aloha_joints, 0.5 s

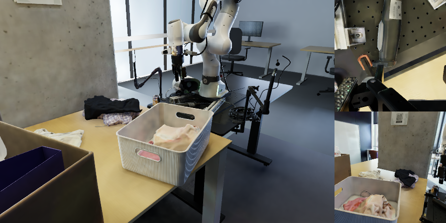R joints -6 -34 -3 -171 3 133 11, 278 -26 191, -8 8 -99, 38 92 5, 77. Camera 1241 858 565, -64 -66 -40, -72 70 0
[-0.108, -0.585, -0.044, -2.986, 0.051, 2.327, 0.192, 0.87]

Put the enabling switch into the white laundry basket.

[-0.119, -0.170, -0.091, -2.959, 0.111, 2.504, 0.183, 0.84]
